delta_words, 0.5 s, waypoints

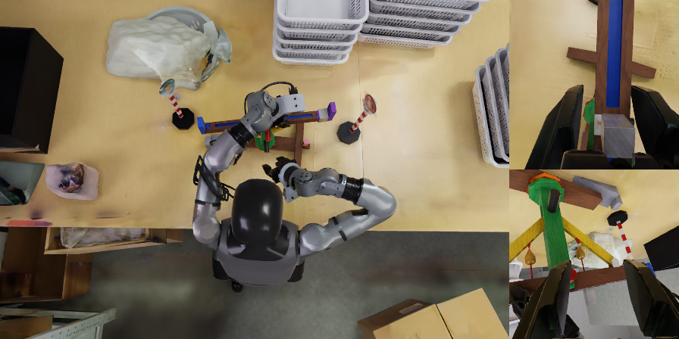R 47 1090 260, -46 74 48, -86 -24 -46, 42. L 94 1102 395, 49 87 5, 12 -1 -99, 37. Camera 1340, 0 98 22, 100 0 0

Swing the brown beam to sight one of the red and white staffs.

R right 0 open 1 L left 5 up 10 away 1 tipaway 2 tipright 5 open 1
